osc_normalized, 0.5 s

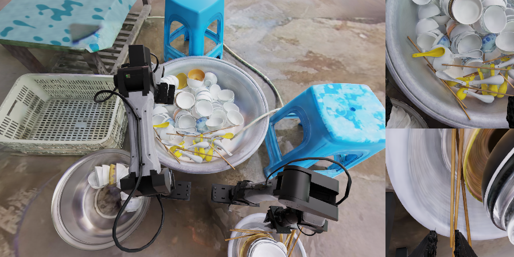R -102 -302 209, -23 29 -93, -97 -11 20, 17. L 277 194 568, 48 -1 -88, 0 -100 2, 94. Camera -115 41 1101, 45 2 -89, 8 -100 2

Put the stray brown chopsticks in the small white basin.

[0.419, -0.105, 0.118, 0.041, -0.105, 0.553, 0.19, 0.000, 0.000, 0.000, 0.000, 0.000, 0.000, -1.00]
